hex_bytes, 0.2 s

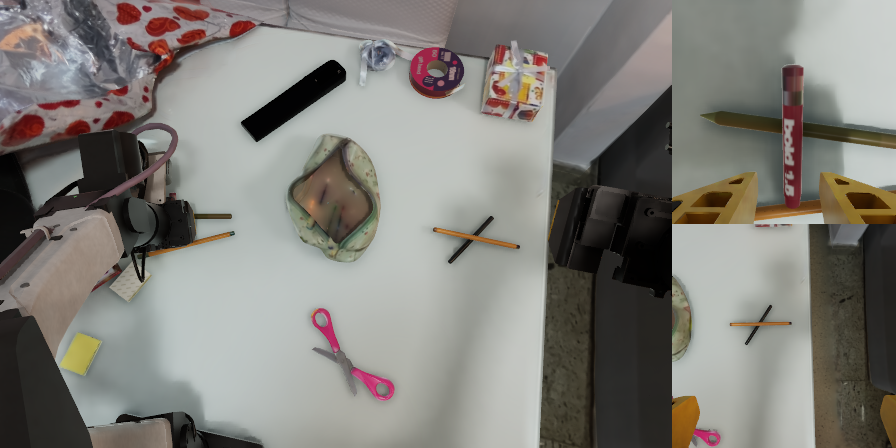R 252 378 136, 11 86 50, 98 0 -20, 94. L -249 667 251, -4 94 33, 99 -1 15, 30. Camera 701, 0 93 36, 100 0 0

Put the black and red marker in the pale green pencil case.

8008008008008008000007E67FB85A7FA8097F7B1E
